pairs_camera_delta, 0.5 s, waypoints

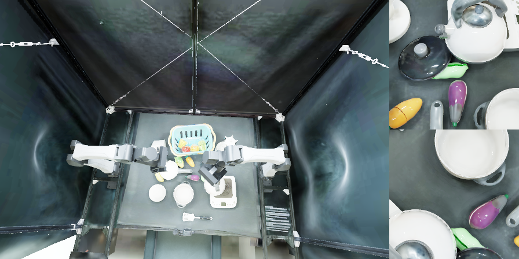R 96 213 1105, -36 59 72, -71 -67 20, 56. L -151 190 1103, 73 31 61, -6 91 -40, 47. Camera 1331, 0 -39 -92

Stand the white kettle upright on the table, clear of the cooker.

R: position x=+11 y=+13 z=+20 rotation rx=+12.2 ry=-1.6 rz=-24.6 grip=-1 | L: position x=+2 y=+1 z=+2 rotation rx=+0.0 ry=-0.3 rz=+0.2 grip=+1
